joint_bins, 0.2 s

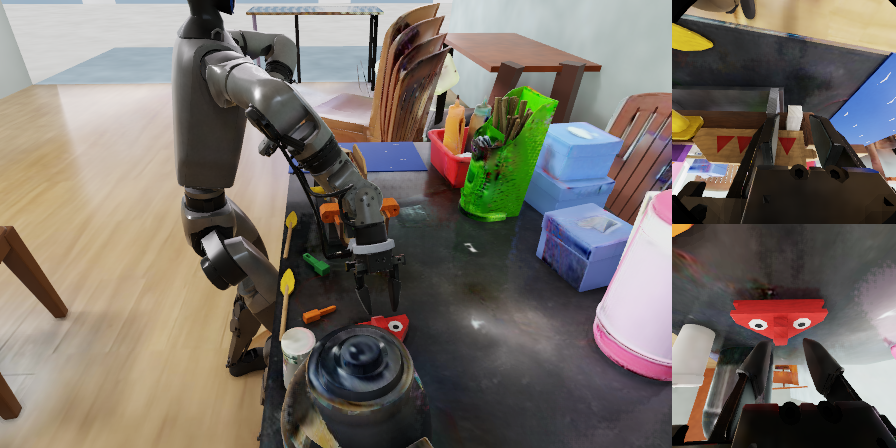R joints -22 -93 65 11 -5 20 37, 131 -471 57, -4 -49 -87, 99 -14 3, 35. L joints -90 38 -120 -40 50 30 -68, 185 36 83, 36 -8 -93, 21 98 0, 34. Camera -124 -886 519, 33 78 -54, 92 -39 0

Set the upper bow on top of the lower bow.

128 128 128 129 128 128 128 111 128 128 128 128 128 128 128 106
